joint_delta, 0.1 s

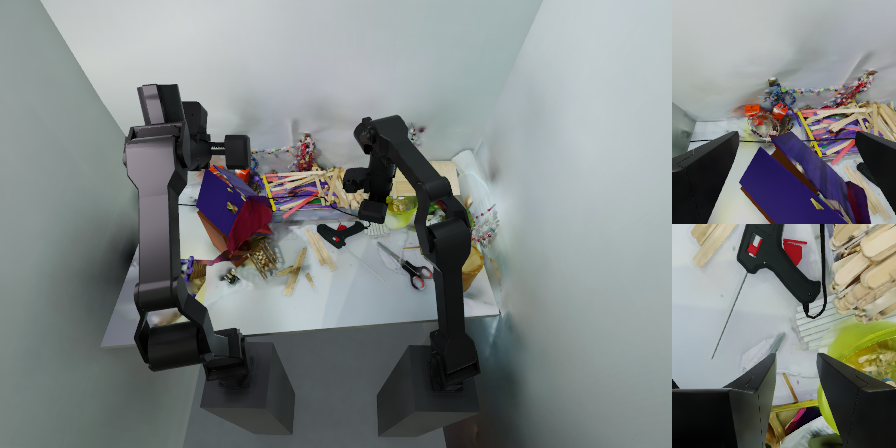R joints 21 124 116 -87 -1 -55, 371 -84 120, -9 -1 -100, 97 -25 -8, 30. L joints 11 76 92 -58 9 7, 351 270 339, 75 -2 -66, -1 -100 2, 86. Camera -178 23 863, 56 -1 -83, 1 -100 2

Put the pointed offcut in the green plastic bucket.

R547521502498486631501
